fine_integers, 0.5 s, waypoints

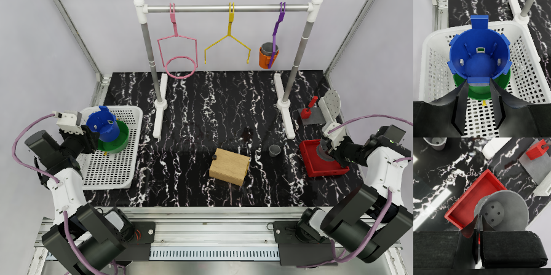R 246 -400 126, 61 37 -70, 71 -65 27, 3. L 301 425 174, 94 -12 -32, -13 -99 -1, 30. Camera -119 10 850, 51 2 -86, 0 -100 -2
24594,-40031,12607,-25308,-12908,-11864,296,30073,42513,17402,24907,-1754,17852,2994

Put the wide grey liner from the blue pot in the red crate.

24594,-40140,8692,-25355,-12913,-11865,0,30183,42489,12934,24939,-1645,17915,0
